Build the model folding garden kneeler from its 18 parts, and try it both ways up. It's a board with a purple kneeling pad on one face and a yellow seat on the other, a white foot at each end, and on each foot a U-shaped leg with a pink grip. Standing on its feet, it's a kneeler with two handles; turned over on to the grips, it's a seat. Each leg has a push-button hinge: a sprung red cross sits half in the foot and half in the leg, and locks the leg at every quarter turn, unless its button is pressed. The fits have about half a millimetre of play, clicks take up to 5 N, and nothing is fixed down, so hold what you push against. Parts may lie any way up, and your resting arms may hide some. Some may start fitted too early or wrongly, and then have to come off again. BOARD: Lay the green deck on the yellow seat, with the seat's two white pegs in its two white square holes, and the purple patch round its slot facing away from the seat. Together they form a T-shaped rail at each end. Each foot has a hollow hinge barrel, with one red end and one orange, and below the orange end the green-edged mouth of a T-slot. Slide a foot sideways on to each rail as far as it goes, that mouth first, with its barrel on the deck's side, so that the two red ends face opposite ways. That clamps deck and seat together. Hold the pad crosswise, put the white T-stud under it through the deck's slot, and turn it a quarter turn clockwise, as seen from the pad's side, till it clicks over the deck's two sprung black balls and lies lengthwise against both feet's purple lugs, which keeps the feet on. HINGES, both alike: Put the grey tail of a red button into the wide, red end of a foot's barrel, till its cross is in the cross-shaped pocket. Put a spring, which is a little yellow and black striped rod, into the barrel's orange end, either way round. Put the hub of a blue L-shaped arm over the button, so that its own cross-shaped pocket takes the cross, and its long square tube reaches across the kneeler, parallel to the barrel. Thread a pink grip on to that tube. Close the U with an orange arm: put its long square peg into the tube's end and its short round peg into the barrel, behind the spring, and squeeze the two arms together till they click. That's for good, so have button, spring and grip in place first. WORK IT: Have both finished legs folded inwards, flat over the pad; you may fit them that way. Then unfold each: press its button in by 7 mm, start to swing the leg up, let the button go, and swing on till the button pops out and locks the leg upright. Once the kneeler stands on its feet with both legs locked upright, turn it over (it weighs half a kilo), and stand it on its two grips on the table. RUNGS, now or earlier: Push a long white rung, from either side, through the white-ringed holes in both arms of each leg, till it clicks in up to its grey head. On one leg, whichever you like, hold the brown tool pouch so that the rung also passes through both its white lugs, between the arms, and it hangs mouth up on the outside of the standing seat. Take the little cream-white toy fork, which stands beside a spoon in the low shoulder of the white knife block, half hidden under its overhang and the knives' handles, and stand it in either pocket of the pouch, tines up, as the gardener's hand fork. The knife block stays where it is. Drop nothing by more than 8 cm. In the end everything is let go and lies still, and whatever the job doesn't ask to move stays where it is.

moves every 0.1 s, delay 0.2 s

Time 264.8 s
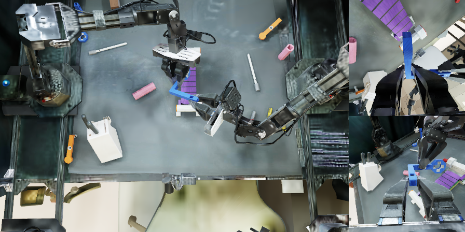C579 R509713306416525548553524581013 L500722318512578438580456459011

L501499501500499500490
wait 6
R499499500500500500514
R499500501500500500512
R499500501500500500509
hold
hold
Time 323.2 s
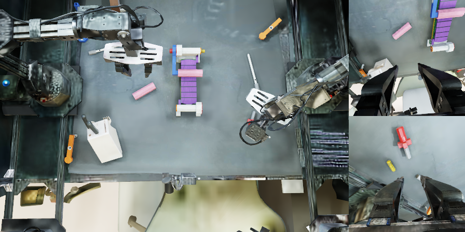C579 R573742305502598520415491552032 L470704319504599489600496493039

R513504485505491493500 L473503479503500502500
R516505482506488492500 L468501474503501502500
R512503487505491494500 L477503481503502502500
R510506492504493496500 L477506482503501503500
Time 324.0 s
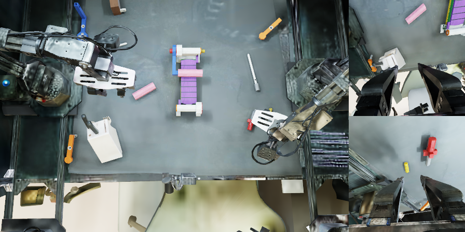C579 R580745297509595530406498534032 L454701303505600494599495491039

R503508502 L474512480504500503500
R503509503 L469513474505501503500
R504507504 L477512481504502503500
R505506506 L478515483504502503500
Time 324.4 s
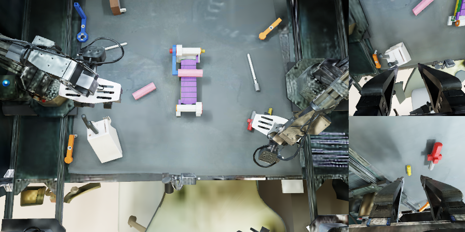C579 R581747295510595531405499532032 L445701295505600496599495490039

R505504506 L475517481505500502500
R505503506 L470518476505502502500
R505504506 L478515482504502502500
R505504506 L479518484505501502500
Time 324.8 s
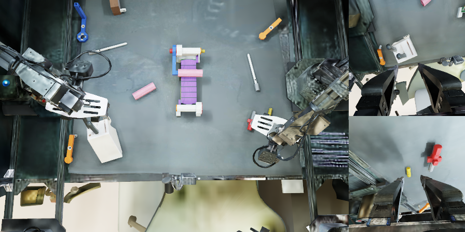C579 R580748295509595531405499531032 L437703287505600498599495489039

R504503504 L477521482506500502500
R503501502 L470524476506502502500
R502501501 L479520483505502502500
L480522485506502502500
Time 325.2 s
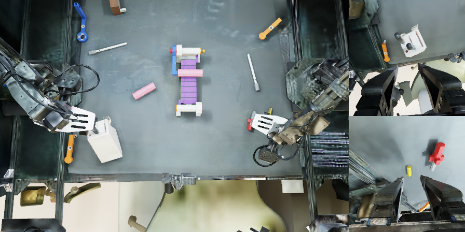C579 R581749296510594532405499531032 L429707280505600500599495488039

L479527484507501502500
L473531479507502502500
L480525485506502502500
L481527487506501501500
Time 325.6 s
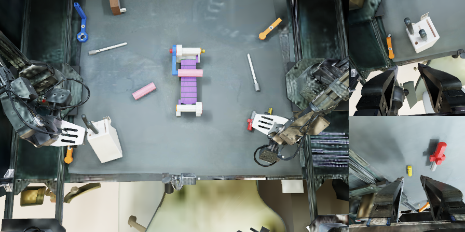C579 R582749296510594533405500531032 L422712272505600503599496486039

L481531486507500501500
L475536483507502501500
L482529490507502501500
L484532491506501501500
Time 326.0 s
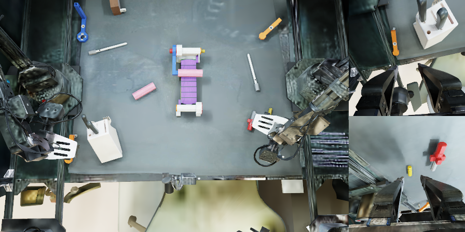C579 R582749296510594533405500531032 L415719265505600506599496485039

L485537491507500500500
L483540490507501500500
L486532494506502501500
L490530499506501501500
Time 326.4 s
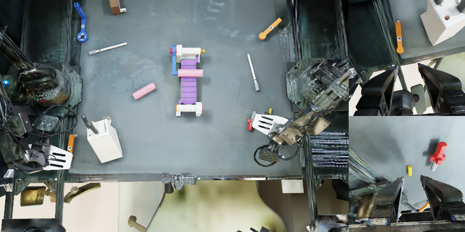C579 R582749296510594533405500531032 L410727260505600509599497483039

L493529502505500501500
L494528503505500500500
L494525503505500500500
L496521504505500500500
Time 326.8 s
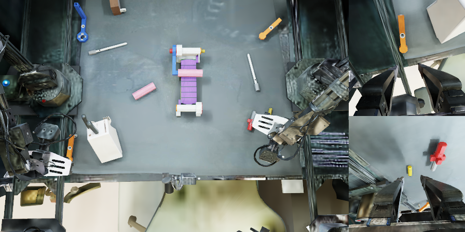C579 R582749296510594533405500531032 L407735257505599510598497482039

L496519505505500501500
L497517506504500501500
L497516507504500501500
L498516507504500500500
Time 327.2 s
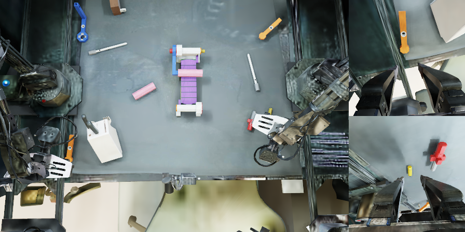C579 R582749296510594533405500531032 L406739256505599511598497482039

L498516507504500500500
L498516508504500501500
L498514508504500501500
L498512508504499501500
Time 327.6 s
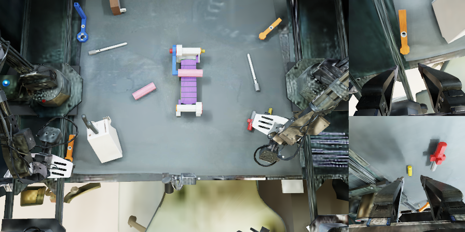C579 R582749296510594533405500531032 L406741256505599511598497481039

L498510507504500500500
L499510507504500500500
L498510507505500501500
L498510507505500501500
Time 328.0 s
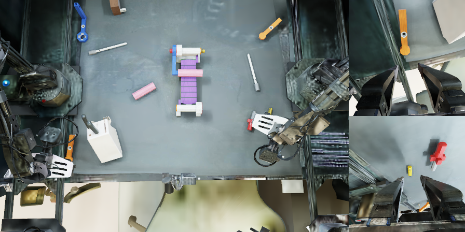C579 R582749296510594533405500531032 L406742256505599511598497481039

L499506506503499500500
L499503504
L499502502
hold
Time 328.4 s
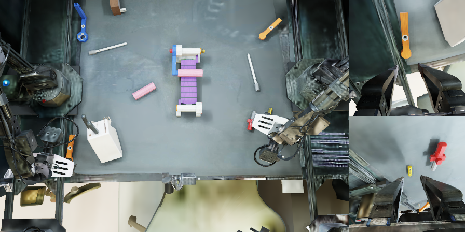C579 R582749296510594533405500531032 L406744257505599514598498482039

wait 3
R501503502499499500500
R502507504499498500500
R503513507499497500500
R503515507499496501500
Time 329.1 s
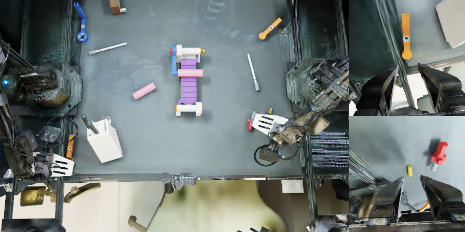C579 R582750297510594533405500530032 L405744258505599514598498482039

R502513506499497500500
R502512506
R501511505
R501510505
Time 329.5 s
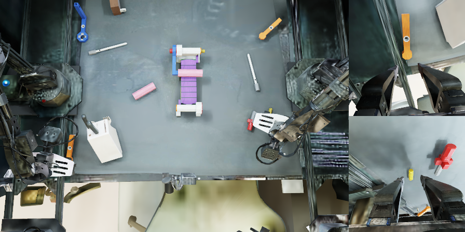C579 R583754299508594532404500526032 L405744258505599515598498482039

R500508505
R501507504
R500507504
R501507504
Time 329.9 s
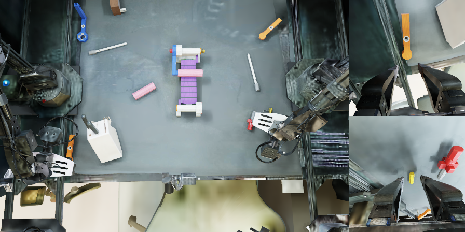C579 R584757300508595532403500526032 L405744258505599514598498482039

R500506504
R500504503
R500503503
R500501502
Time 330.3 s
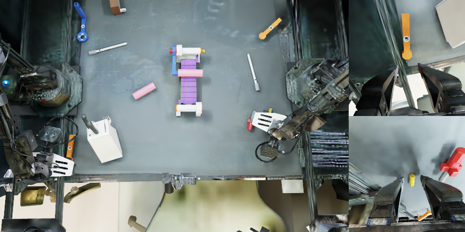C579 R584759300508595531403500526032 L405744258505599514598498482039

R501501502
R500501503500500500468
R500501502500500500468
R500500502500500500481
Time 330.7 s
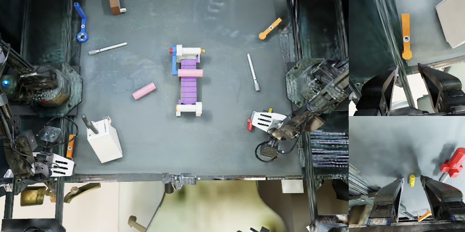C579 R584760300508595531403500526026 L405744258505599514598498482039

R500500501500500500492
R500500501500500500492
R500500501500500500492
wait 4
R500493500 L501502501
R500487500 L501504501
R495474500500496500492 L502508504500500501500
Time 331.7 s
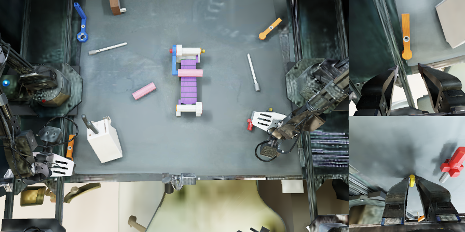C579 R584760301509594532403500526009 L405744258505599514598498482039

R489464497499493501492 L502510506
R486467494499494502492 L502509505
R480468493499492502492 L503508505
R473467493499488502492 L502509505501499501500
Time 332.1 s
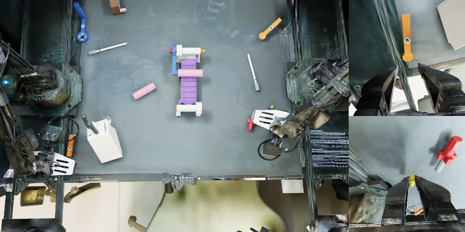C579 R583752302508594533402501521009 L405746259505599514598498481039

R468464493499486502492 L503510505
R477475494499492502492 L502507504
R474478493499492503492 L502506503
R468477492499489503492 L502507503
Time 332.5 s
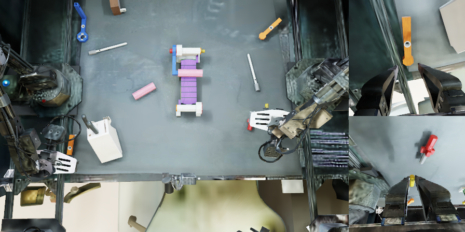C579 R576743301504594534400502507009 L405749260504599514598499482039

R461473492499486502492 L502508503
R471481493499491502492 L502506502
R470484494499491502492 L502506502
R464484492499489502492 L502506502
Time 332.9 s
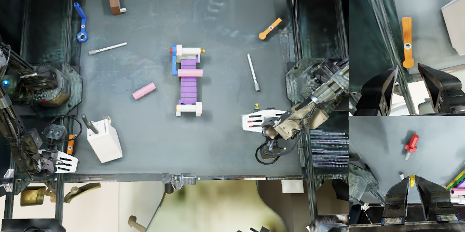C579 R566736300499594534400501493009 L405751260504599514598499482039

R458482492500487502492 L502507503
R468486493500491502492 L502506503
R467488492499491502492 L502506503
R462489492499489502492 L502506503
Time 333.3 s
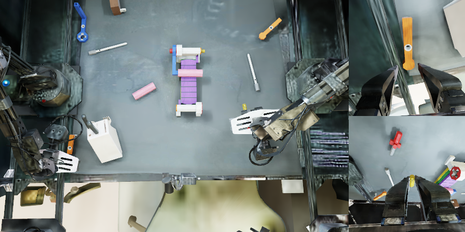C579 R555732299494594534402501480009 L405753261504599514598499482039

R456489492499488502492 L502506502
R466490493499492502492 L502505502
R466492492499492502492 L502503502
R461494491500489502492 L502502503
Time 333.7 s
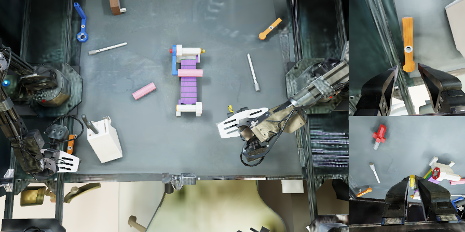C579 R544730297490594533406502467009 L405754261504599514598499482039

R455494492499487503492 L502502502
R466493493499491503492 L502502502
R466495493499491503492 L502502502
R461498491499489503492 L501501501
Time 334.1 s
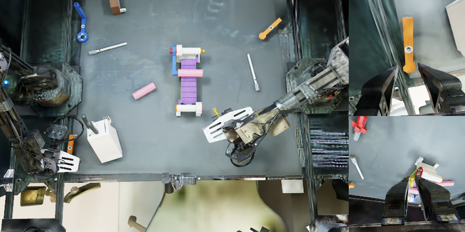C579 R532731296487594531411502455009 L405755261504599514598499482039

R455499491499487503492
R466497493499492503492
R467499493499492503492
R463503491499488503492
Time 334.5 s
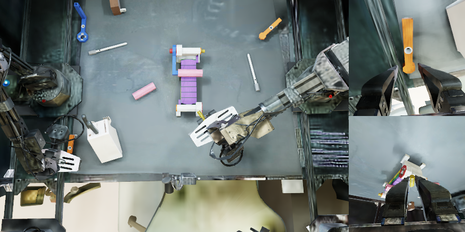C579 R521733294483594529417502444009 L406755261503599514598499482039

R457506491499486503492
R467501494498491503492
R468503494498491503492
R465507491499488503492
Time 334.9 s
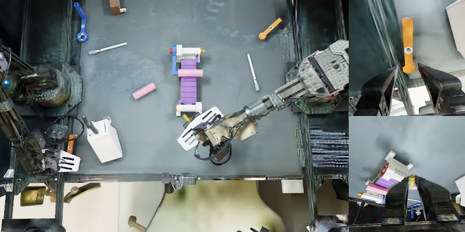C579 R510737292479594527426503433009 L406755261503599514598499482039

R461511491499486503492
R472504492498491503492
R474507493498491504492
R473512493498489504492
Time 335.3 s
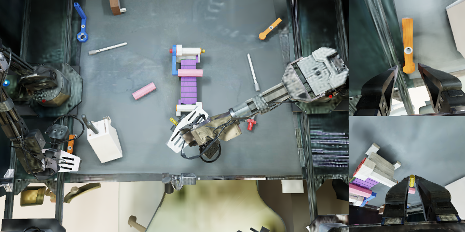C579 R500743291476594524436503423009 L406755261503599514598499482039

R472515492499488504492
R477508494499492503492
R483505494499495503492
R487504494498496503492
